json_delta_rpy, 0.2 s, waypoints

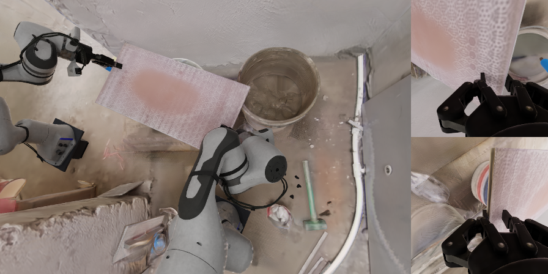R 345 -368 323, 24 56 -79, 3 81 58, 38. L 428 197 318, 20 -56 -80, -1 82 -58, 43. Camera 232 -503 1150, 7 24 -97, 40 -90 -19

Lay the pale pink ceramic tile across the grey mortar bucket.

{"right": {"position": {"x": 8.5, "y": 10.3, "z": 49.8}, "rotation": {"roll": 2.2, "pitch": -1.9, "yaw": 1.9}, "grip": 0.00}, "left": {"position": {"x": -7.5, "y": -23.0, "z": 45.6}, "rotation": {"roll": -2.8, "pitch": -1.1, "yaw": 0.0}, "grip": 0.04}}
